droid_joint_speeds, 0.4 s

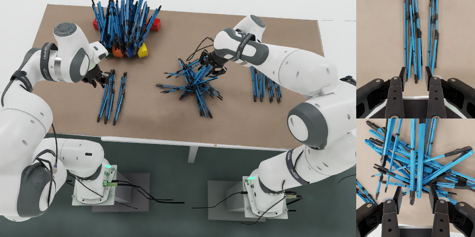R joints 12 0 12 -129 38 131 27, 456 -83 120, -6 48 -88, -46 -79 -40, 44. L joints -5 -43 -6 -155 -5 113 -3, 321 371 171, 0 0 -100, -1 -100 0, 34. Camera -188 -4 1097, 38 2 -93, 7 -100 0

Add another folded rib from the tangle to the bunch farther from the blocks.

[0.04, 0.13, 0.04, -0.01, 0.05, 0.16, -0.03, 0.50, 0.00, 0.00, 0.00, 0.00, 0.00, 0.00, 0.00, 0.62]
